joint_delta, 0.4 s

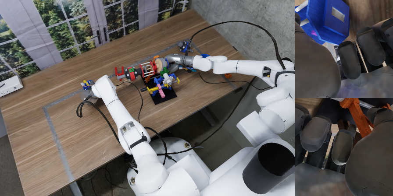R joints -24 -68 -61 -97 8 1 -2, 586 -198 65, 11 50 -86, -98 21 0, 26, tips -57 -136 235, -56 -170 235, -24 -130 145, -1 -129 144, 15 -131 138. L joints 19 -11 -6 -62 -9 64 47, 721 204 44, 62 -48 -62, -16 69 -70, 59, tips -63 135 223, -64 206 223, -26 152 124, -7 162 127, 13 158 114. Camera -15 290 1093, 42 -27 -87, -54 -84 0

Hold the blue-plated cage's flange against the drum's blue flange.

R512448521485533523532502r500500500l500500500 L532539531374494577458457
